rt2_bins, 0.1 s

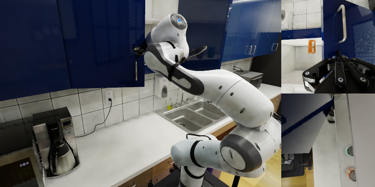R 378 59 760, 89 -14 -43, 16 99 2, 0. Camera -335 572 866, 75 -55 -36, -59 -81 0

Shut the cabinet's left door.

0 149 120 128 128 128 124 255
